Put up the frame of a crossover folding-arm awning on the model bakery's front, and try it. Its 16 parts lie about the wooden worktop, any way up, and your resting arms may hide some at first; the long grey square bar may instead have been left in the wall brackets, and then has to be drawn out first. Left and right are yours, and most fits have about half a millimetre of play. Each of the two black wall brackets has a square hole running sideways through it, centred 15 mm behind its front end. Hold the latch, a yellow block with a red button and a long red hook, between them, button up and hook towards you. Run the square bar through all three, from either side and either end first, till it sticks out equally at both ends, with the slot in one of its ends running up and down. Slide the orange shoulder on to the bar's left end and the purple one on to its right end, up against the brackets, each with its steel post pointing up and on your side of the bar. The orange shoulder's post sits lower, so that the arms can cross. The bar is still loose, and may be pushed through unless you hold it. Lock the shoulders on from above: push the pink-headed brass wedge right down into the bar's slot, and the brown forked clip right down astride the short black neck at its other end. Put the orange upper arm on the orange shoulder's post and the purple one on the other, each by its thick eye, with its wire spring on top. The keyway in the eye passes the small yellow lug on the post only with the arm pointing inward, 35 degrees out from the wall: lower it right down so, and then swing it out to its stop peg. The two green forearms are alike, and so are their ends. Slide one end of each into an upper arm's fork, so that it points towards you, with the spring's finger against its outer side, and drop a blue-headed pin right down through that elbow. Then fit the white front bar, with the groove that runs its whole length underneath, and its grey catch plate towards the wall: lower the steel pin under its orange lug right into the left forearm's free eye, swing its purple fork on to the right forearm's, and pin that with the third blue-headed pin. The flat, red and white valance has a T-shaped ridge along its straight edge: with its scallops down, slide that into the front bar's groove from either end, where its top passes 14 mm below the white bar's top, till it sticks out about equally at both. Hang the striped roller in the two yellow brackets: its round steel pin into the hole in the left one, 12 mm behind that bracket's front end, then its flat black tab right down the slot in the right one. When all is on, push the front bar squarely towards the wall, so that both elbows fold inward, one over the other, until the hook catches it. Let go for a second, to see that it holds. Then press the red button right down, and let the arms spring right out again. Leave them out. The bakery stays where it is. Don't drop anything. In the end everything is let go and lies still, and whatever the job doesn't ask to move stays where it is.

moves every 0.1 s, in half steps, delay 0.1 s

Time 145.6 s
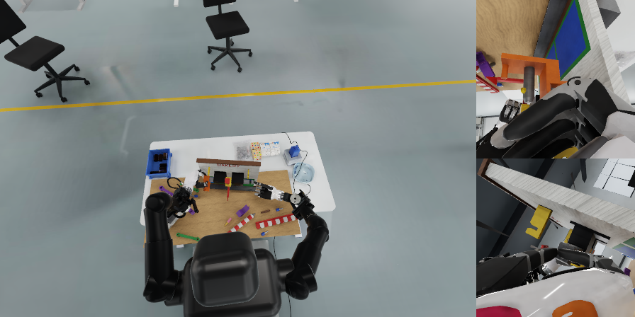C561 R521776364419454535471585544000e584731294 L454775368568569524479487597032e429685306

L492500501
L494500501
L496500502
hold
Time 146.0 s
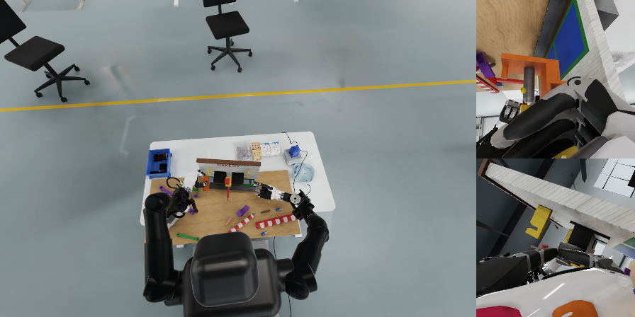C561 R521776364419454535471585544000e584731294 L454775368568569524479487597032e429685306

hold
L504500500
L508500499502500500490
L510500497
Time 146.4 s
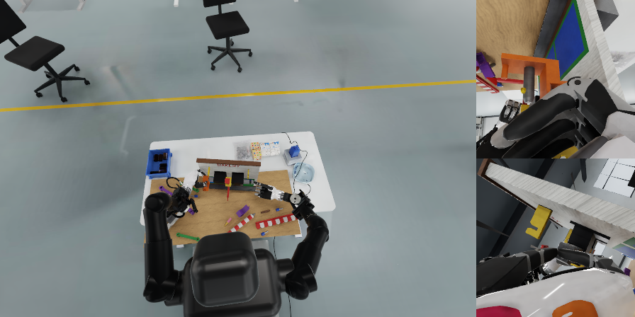C561 R521776364419454535471585544000e584731294 L454775369568569524479487597032e429685306

L514500497
L516500497
L516500497
L512500499
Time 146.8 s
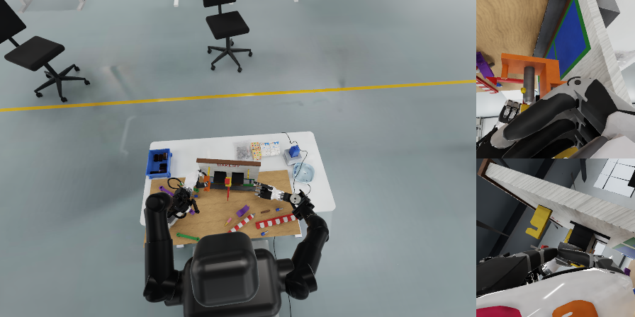C561 R521776364419454535471585544000e584731294 L455776368568569525479486597032e430686307

L512500499
L512500499
L514500497
L516498497
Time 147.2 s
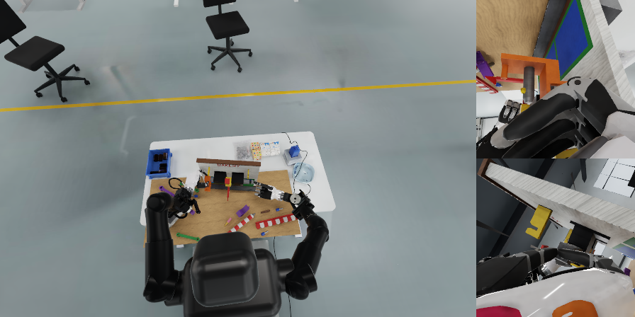C561 R521776364419454535471585544000e584731294 L456776368568569525478486597032e430686307

L518498498
L522500498
L524500498
L526498498
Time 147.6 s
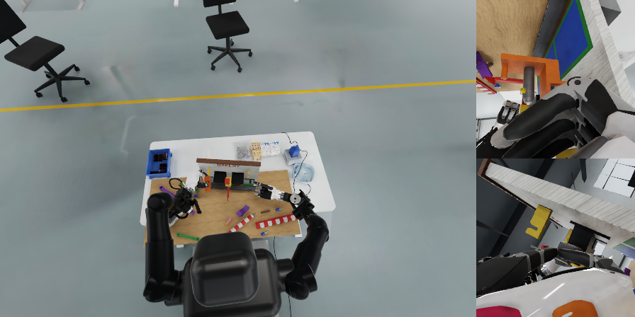C561 R521776364419454535471585544000e584731294 L456776368567569526477485596032e431685307

L528500498
L530500499
L530500499
L528500498
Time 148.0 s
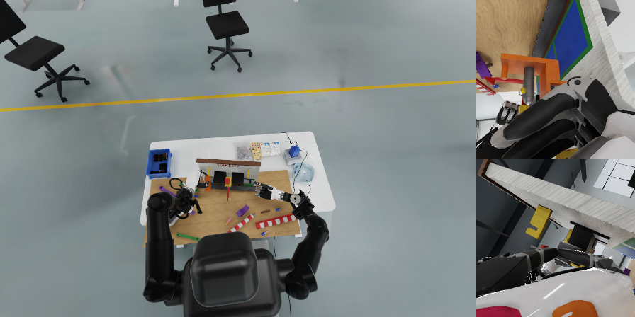C561 R522776364419454535471585544000e584731294 L456776368566570527477485596032e431685307

L528500498
L528500498
L528500498
L528500498
L528500498
L528500498
L528500498
L528500498
L528500498
L528500498
L528498498
L522500498500506496490
L514500499500508496490
L510498499500508496490
L504498500500506496490
L498500500
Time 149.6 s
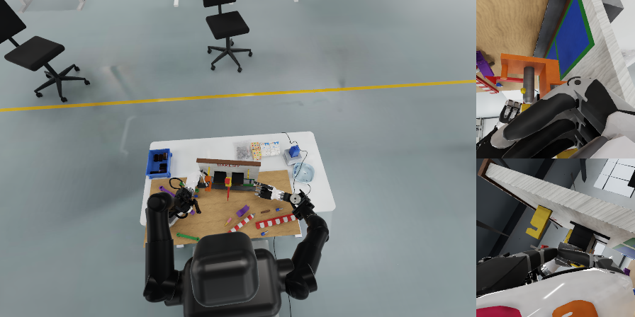C561 R522776364419454535471585544000e584731294 L457776368568569525480486597032e431686307

L490500501500502498490
L490500501
L494500501498504496490
L500500500499506494490
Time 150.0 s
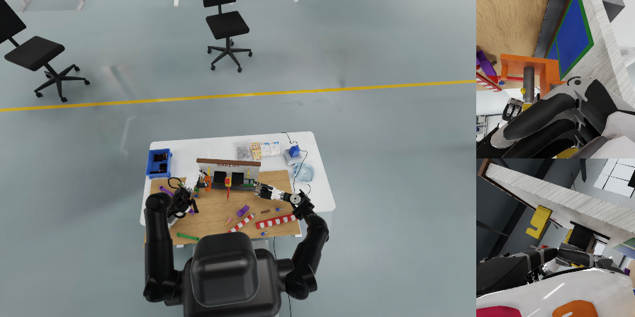C561 R522776364419454535471585544000e584731294 L456776368570567523482486597032e429686307

L502500500500500500490
L504500500501492506490
L508500499500498502490e496500500
L510500499499508494490
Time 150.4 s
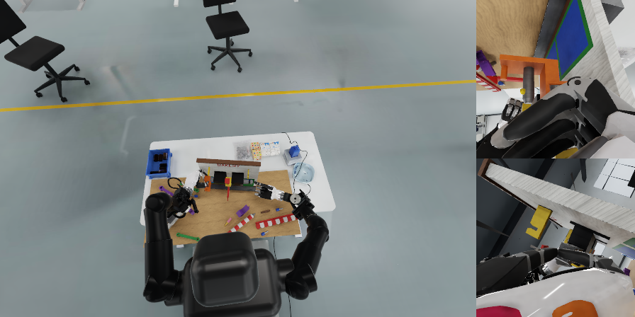C561 R522776364419454535471585544000e584731294 L456776368570568523481486597032e429686307

L506500501500502498490
L502500500501492506490
L506500499500498502490
L508500499499508494490
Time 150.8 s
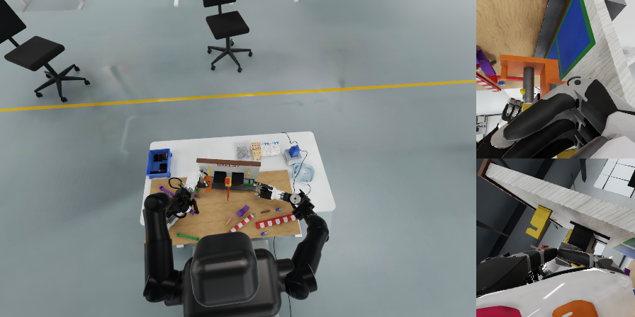C561 R522776364419454535471585544000e584731294 L457776368570568524481486597031e428686307

L510500499500502498490
L506500501501492506490
L508500499500498502490
L510500499498508496490
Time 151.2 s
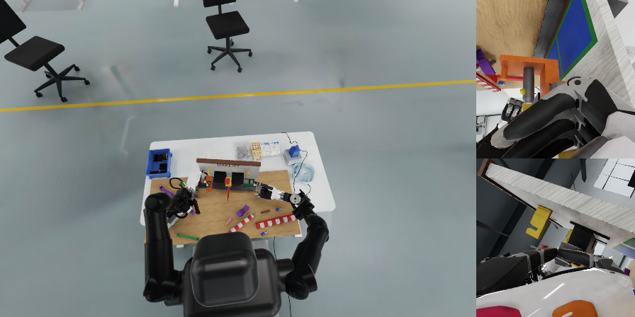C561 R522776364419454535471585544000e584731294 L458776368570568524481486597031e429687307

L510500499500504498490
L506500501500494504490
L506500499500496502490
L508500499500502498490
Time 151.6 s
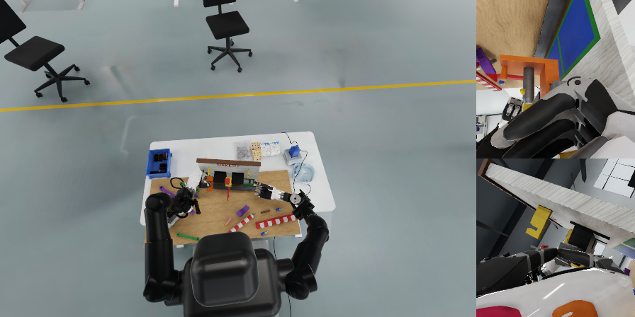C561 R522776364419454535471585544000e584731294 L459776368570568523481486597031e429686307

L508500499500500500490
L506500499
L508500499
L506500499
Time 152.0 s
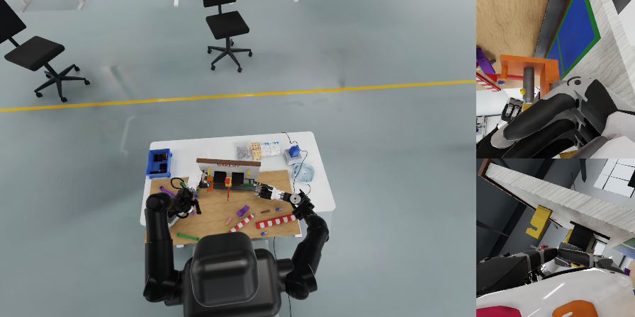C561 R522776364419454535471585544000e584731294 L459776368569568524481486597031e429686307

L506500499
L506500499
L506500499
L506500499
L506500499
L506500499
L506500499
L506500499
L506500499
L506500499
L506500499
L506500499500504496490
L504500500499508492490
L504500500500498500490
L500500500501486512490
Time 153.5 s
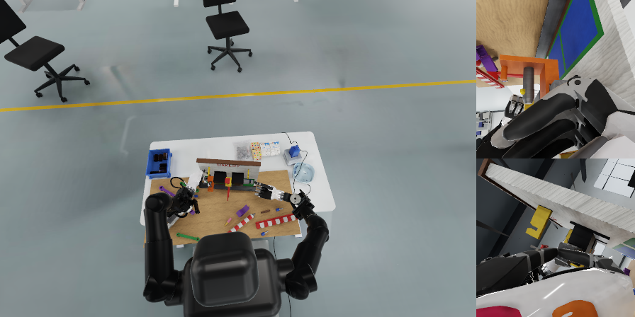C561 R522776364419454535471585544000e584731294 L460776368572566522483486598031e429687307

L502500498500498504490
L504500500499512490490
L502500500500502498490
L500500500501486512490
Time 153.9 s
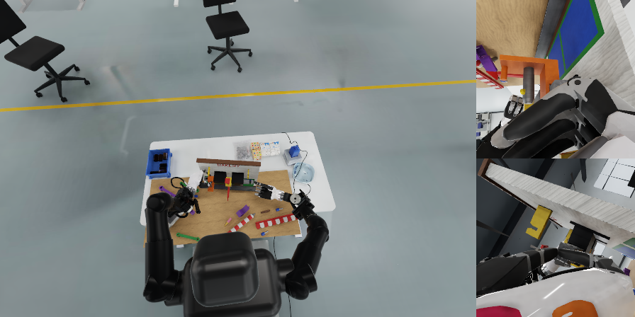C561 R522776364419454535471585544000e584731294 L460776368571567522483486597031e430687307

L504500498500498502490
L504500500499514488490
L500500500498502496490
L500500500501488510490
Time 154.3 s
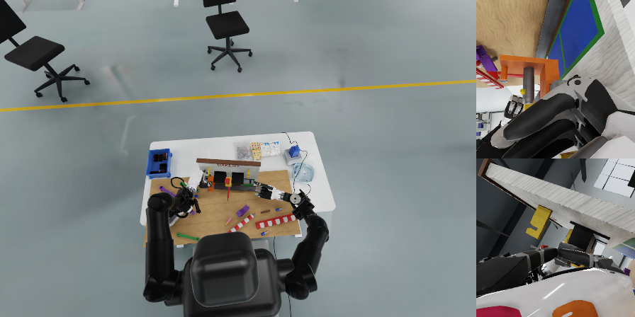C561 R522776364419454535471585544000e584731294 L460776368572566522483486598031e431687307

L502500500499496506490
L500500500499506494490
L500500500500502498490
L498500500501494506490
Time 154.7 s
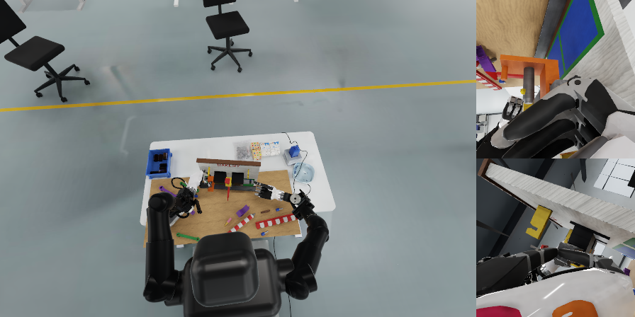C561 R522776364419454535471585544000e584731294 L460776368570567523482486597031e432686307

L502500500500496504490e502496500
hold
hold
hold
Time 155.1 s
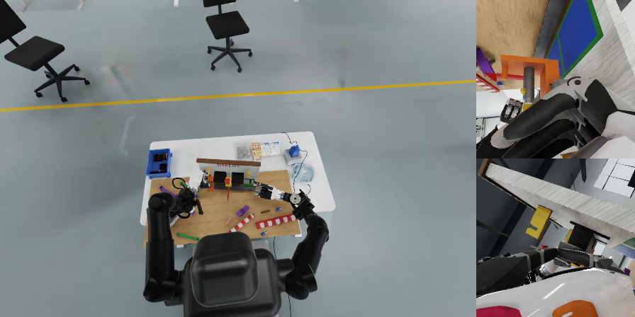C561 R522776364419454535471585544000e584731294 L460776368568569524480486597031e432686307

hold
R506500501 L498500500
R512500499 L496500500
R520500500 L496500500500500500514
R526502500 L496500500500500502508
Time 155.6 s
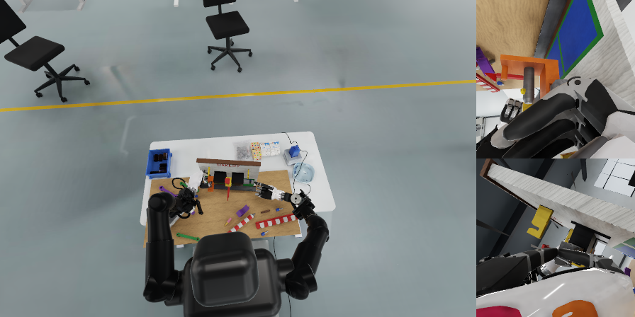C561 R523776364419454535471585544000e584731294 L460776368569569524480486597031e432686307

R518502502 L496500500500500502513
R506500501 L498500500500500500510
L500500500500500500507
hold
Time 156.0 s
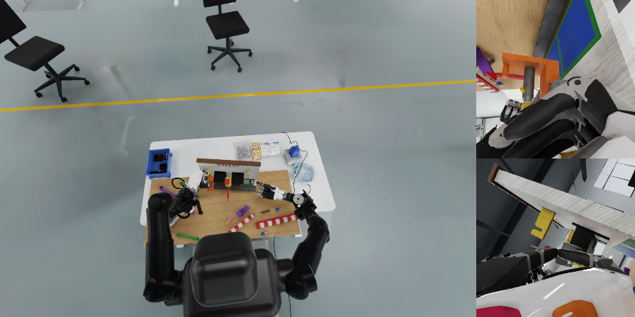C561 R525776364419454535471585544000e584731294 L460776368568569525480486597036e431686307

hold
hold
L500502498500500500507
L500502498500500500507
L500500498500500500506
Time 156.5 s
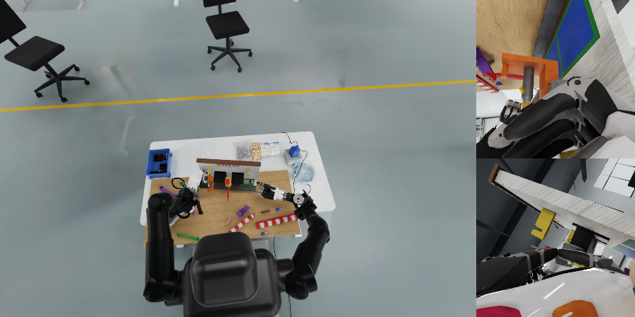C561 R525776364419454535471585544000e584731294 L460775368568569525480485597039e431686307

L500500498500500500505
L502502498
hold
L496492498
L492484497
L486466499
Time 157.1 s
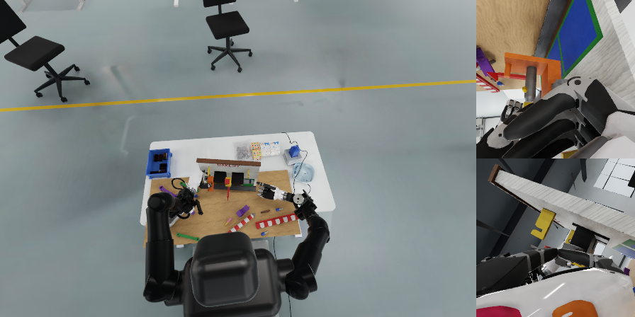C561 R525776364419454535471585544000e584731294 L460775368568569524480486597041e431686307

L482454496
L478440494502502498500
L479434492
Re497490508 L487414483503514490500
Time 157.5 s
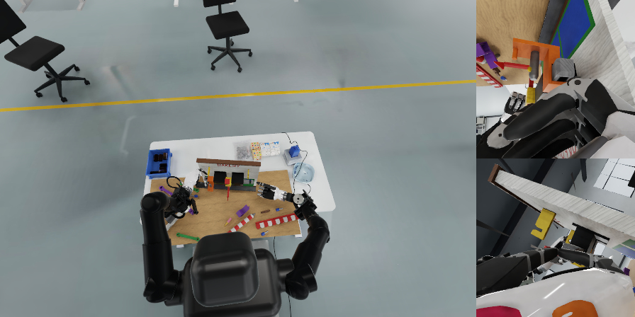C561 R525776364419454535471585544000e584731294 L456766366569569524481486597041e428677303

Re497488508 L498398474505526484500
L517412465512534481500
L540438457518544479500
L557484447523544488505e438536497
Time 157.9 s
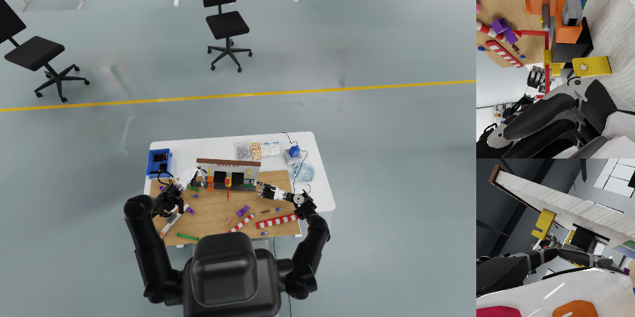C561 R525776364419454535471585545000e584730294 L459750359580560510502481598041e421668297

L565516445528538496505e447562511
L557550449526532504500
L533544469512518505500
L513522489
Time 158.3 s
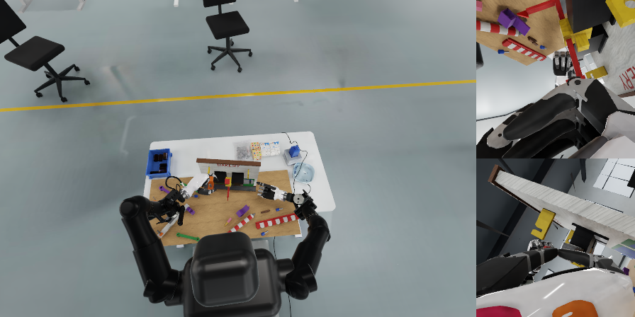C561 R526777364419454535471585544000e584730294 L472753349581558498528463589042e414676299

hold
hold
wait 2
R502500500 L544546482505524512500
L528542482521506518500
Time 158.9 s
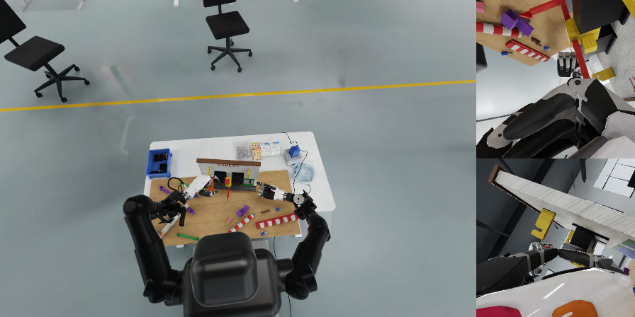C561 R525776364419454535471585544000e584730295 L474756349580560496532463587042e415679301

L528526474524492506500e312670417
R502502500498502498500 L548560458549486512500e329750413
L550598456562484527500e388772422
L553612472575478539500e449764435
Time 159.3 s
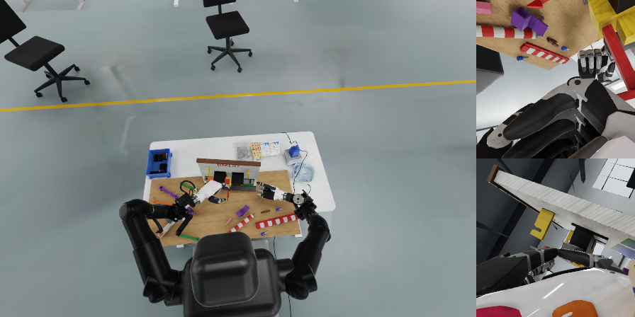C561 R525777364419454536472585544000e584729295 L485764340575565487547463580042e407692300

L553620491582474545500e494760435
L560628497584470548500e514796389
L558632505580468545500e538790367
L545644512572464546500e563772353
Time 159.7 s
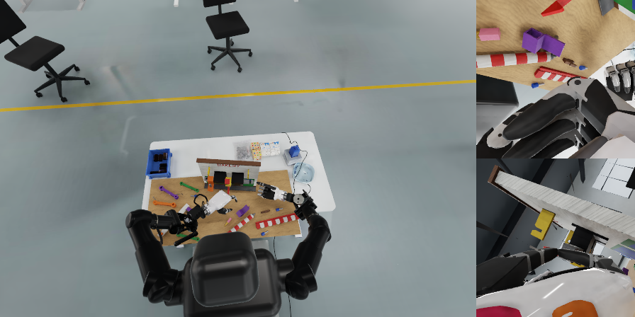C561 R526777364419454536472585544000e584729294 L494781332562579496559457569042e405717295

L525646516559462541500e574728360
L509644509543464536500e581676377
L501626494522472526500e571620404
L506594476501488512500e549562442
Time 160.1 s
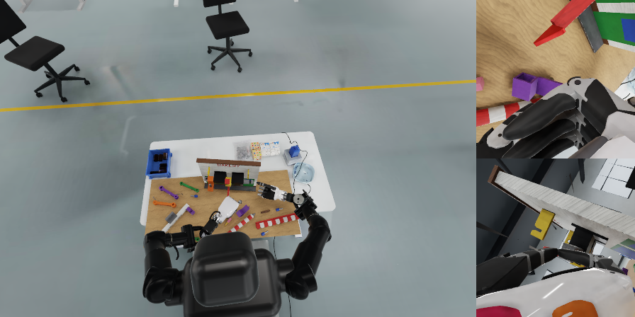C561 R526777364419455536472585544000e585729294 L499800335543585530560448562042e412745281

L507540487
L504508496
hold
hold
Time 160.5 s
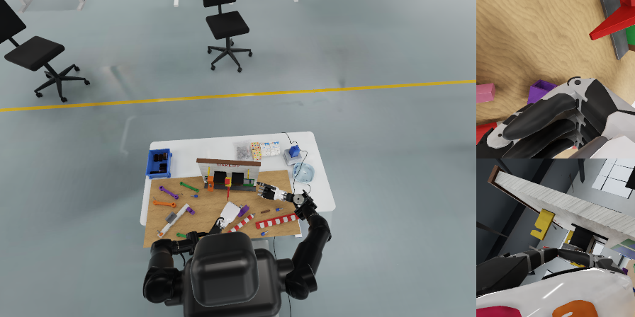C561 R526777364419455536472585544000e585729294 L500808332540587530559451564042e418752275

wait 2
L500510502
L500522502
L500524500
L502522498
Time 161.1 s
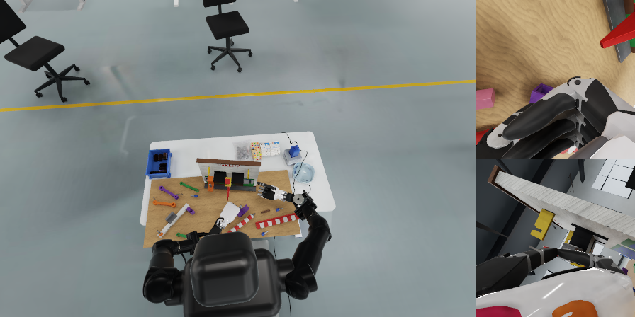C561 R526777364419455536472585544000e585729294 L500811333539587531559450564042e419753275

L502524498
L502524496
L500520496
L500520496
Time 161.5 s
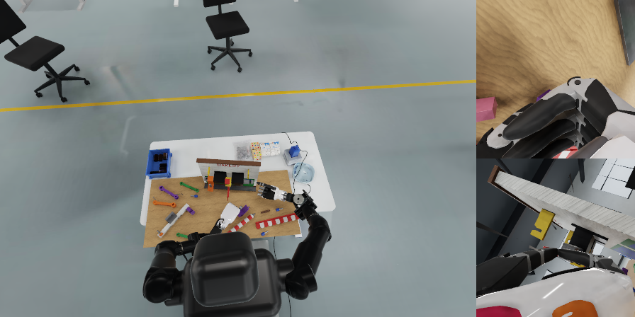C561 R526777364419455536472585544000e585729294 L500815333540586531559450564042e422754274

L502512498500500500496
L502504498
hold
hold
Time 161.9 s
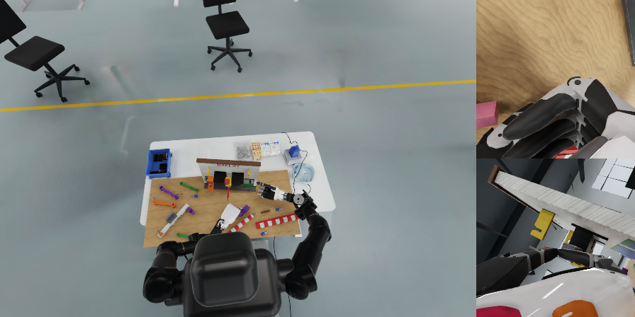C561 R526777364419455536472585544000e585729294 L500817333540586531559450564042e424755273

hold
hold
L500500500498500500493
L500500500498500500493
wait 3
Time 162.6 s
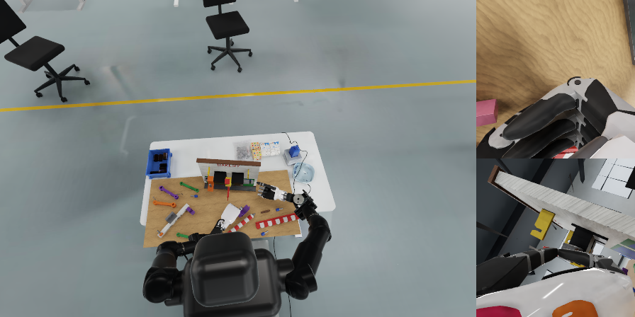C561 R526777364419455536472585544000e585729294 L500817332540586530559450564037e424755273

hold
L498500500500498500466
L498500500500498500466
L500502500500500500472
L500502498500500500472
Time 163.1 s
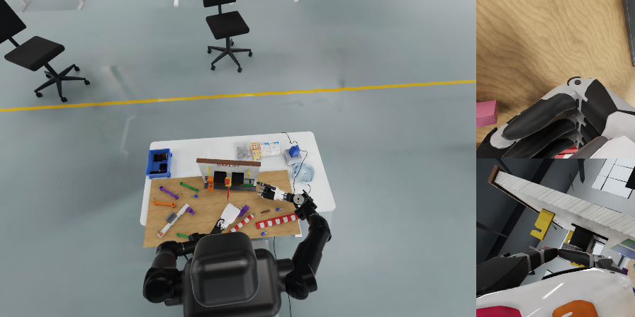C561 R526777364419455536472585544000e585729294 L500817333540587531559450564033e423755273

L500500498500500500472
L500496498
L500490500
L500480500
L502470502
L502464504
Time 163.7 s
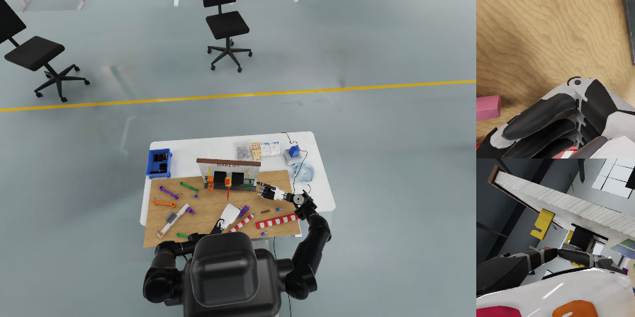C561 R526777364419455536472585544000e585729294 L500815332539587530559452565033e422754273

L501464506
L501470506
L500482504
L500492504
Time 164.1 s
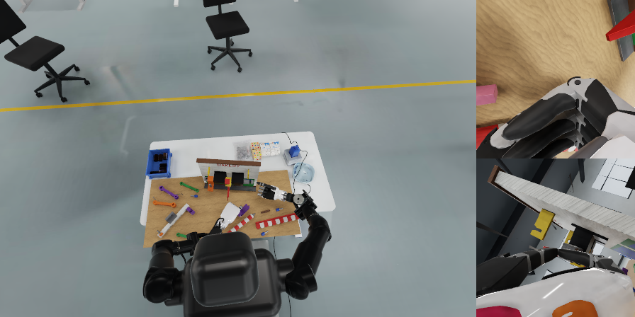C561 R526777364419455536472585544000e585729294 L500810332539587530559451565033e419753274

L502494504
L502494504
L502494504
L504494504
L502496502
hold
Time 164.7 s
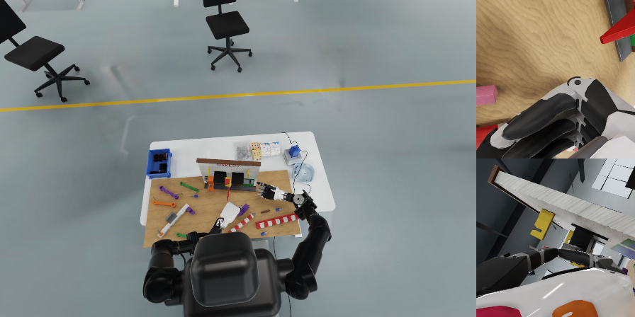C561 R526777364419455536472585544000e585728294 L500809332539587530559451564033e418752275

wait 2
R503480494504496498514 L502480500498502498490
R505462488506492497507 L502462498494502495490
R510446473517484489505 L496450498483504488490
R512440457526474482505 L493446493473506482490
R506442452532470479508 L489448493468508477490
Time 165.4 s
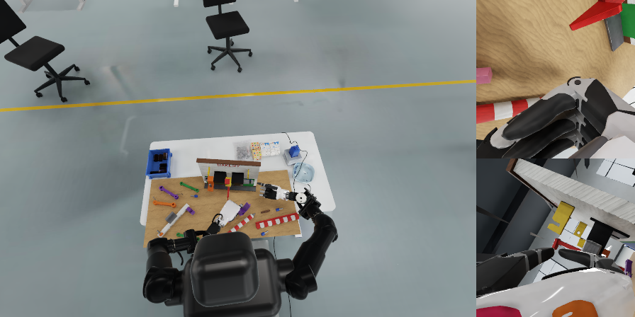C561 R526769359413457524472583548004e589722294 L501801332547586521556453568033e413749276

R500450452534468477508 L489456491462510475490e454476494
R492458453536466477510 L487464493460510474490e462478493
R488462459538468477508 L487474485458512474490
R481466462536468477510 L487472491460512474490
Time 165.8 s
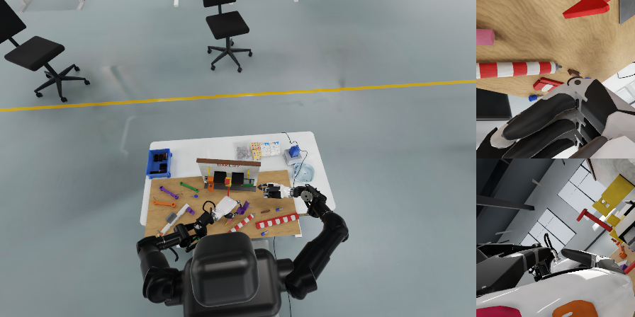C561 R526761348404472492473574562012e594711292 L500792330564576493553463576033e405744276

R479470464536468477508 L488470495462512475490
R475472468540468477511 L486476495460512476490
R473474468540468479509e507480491 L488474495460512476490
R470474471538468479510e505484494 L488472495460510476490
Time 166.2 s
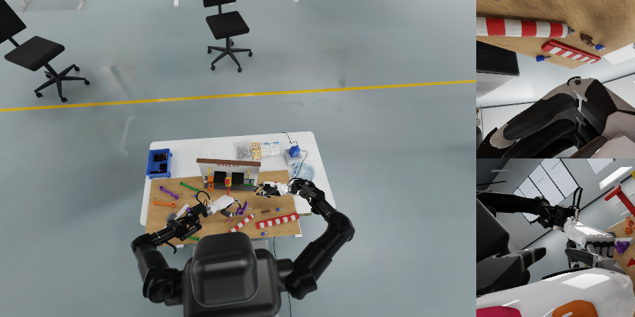C561 R522757340407496464468560574022e596703290 L498785328576555465554476580033e402740278

R470478471538468479508 L489472493460512474490
R470480473540466481511 L491470491460512474490
R468482475540466481509 L495466494458512474490
R468484479538466481510 L497464490462512477490
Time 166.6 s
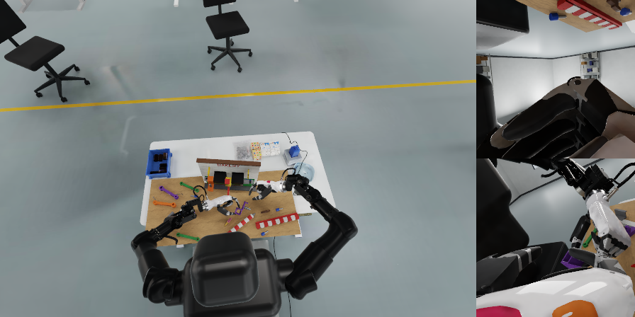C561 R517754334420523445458543580031e596700290 L496779326580526446558490581032e402739280

R466484479538464483509 L497466492466510479490
R466488479540464483506 L499468492470510481490
R466488479540464483500 L501470492473508484490
R465490483538462483500 L501474492479506486490
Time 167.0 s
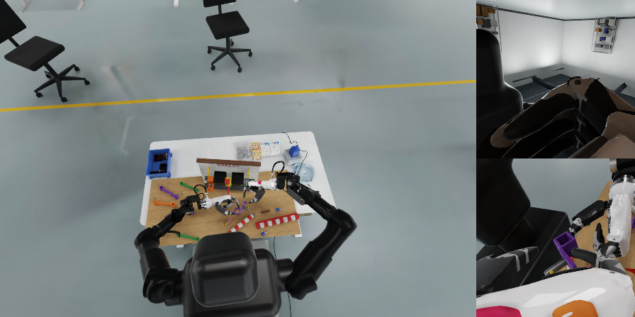C561 R511752331440550437442528577038e593696292 L496772324577500436564500577032e405739283

R467492485538462483500 L501480494485506491490
R469494485537462485500 L500490498492502495490
R471496485537462487500 L502496500
R475502488535462487500
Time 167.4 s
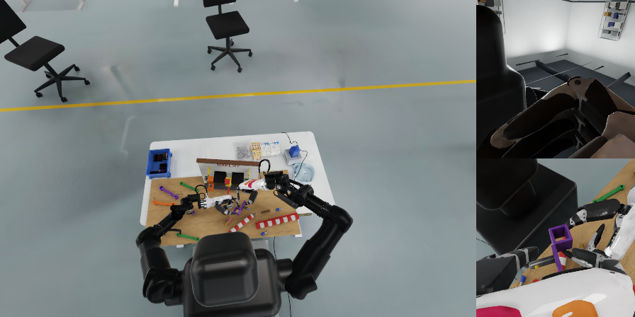C561 R506752328465574442425515565038e589693295 L496769323575490435566503575032e406739284

R477504488533464487500
R483510490527470490500
R487514491523474492500
R493524489517482493500
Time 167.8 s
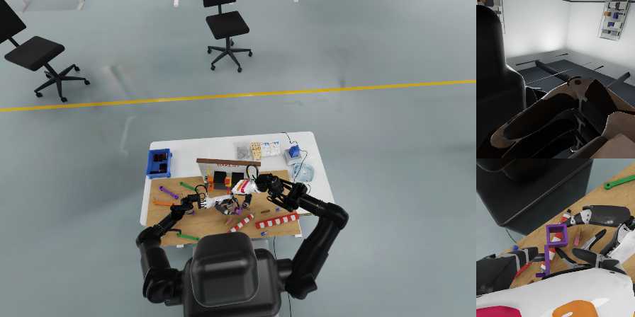C561 R503753327485588455413509548038e585692297 L496769323575490435566504575032e406739284

R493528485510488497500
R499520490502494498500
R501508494e502514502
Re502512502
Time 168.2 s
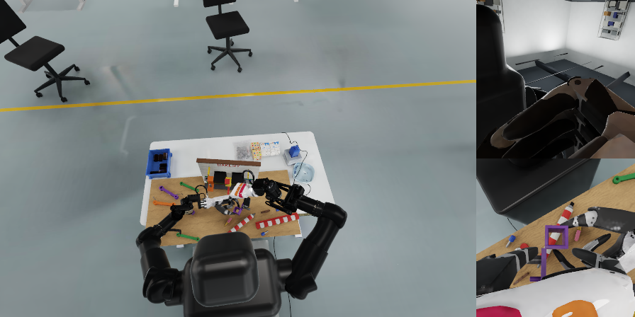C561 R502757326490591460410509542038e585693298 L496769323575490435566504575032e406739283

hold
hold
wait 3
R498512498
R498522496498500500500
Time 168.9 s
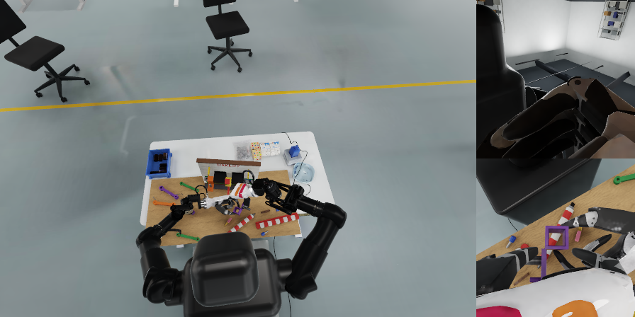C561 R502758326490591460410509542038e585694298 L496769323575490435566504575032e406739283

R499520494
R501516494
R501514494498502500500
R499516494
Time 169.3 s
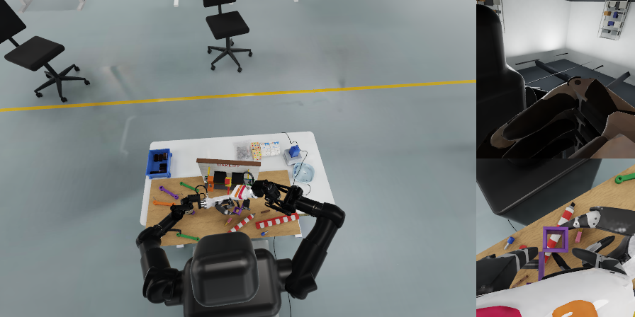C561 R502761325490591459410509542038e585696299 L496769323575490435566504575032e406739283

R499512494
R499512494
R499514494
R501510494500500500493
